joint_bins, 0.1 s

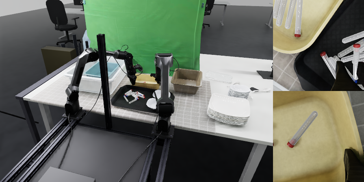R joints 15 115 -81 -8 40 32, 446 -192 57, 33 -1 -94, -18 -98 -6, 8. L joints -44 116 -94 0 61 10, 333 -7 95, 13 -13 -98, -79 -61 -3, 23. Camera -906 -398 774, 83 24 -50, 28 -96 0

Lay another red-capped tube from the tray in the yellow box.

128 128 128 128 128 128 5 124 125 137 126 125 121 61
